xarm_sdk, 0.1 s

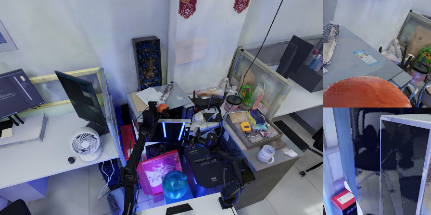R 398 -134 193, 65 76 -2, 76 -65 -2, 64. L 520 -3 360, 76 -65 -7, -59 -72 36, 69. Camera -280 175 1167, 70 -15 -70, -20 -98 0
right.set_servo_cartesian([397.7, -133.6, 192.7, -128.7, -88.4, -1.6])
right.set_gripper_position(623)
left.set_servo_cartesian([520.3, -2.6, 360.1, 100.9, -68.5, 39.1])
left.set_gripper_position(666)

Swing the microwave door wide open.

right.set_servo_cartesian([349.4, -109.3, 195.7, -144.3, -89.4, 9.7])
right.set_gripper_position(612)
left.set_servo_cartesian([493.2, -12.3, 365.4, 96.3, -61.1, 37.2])
left.set_gripper_position(269)
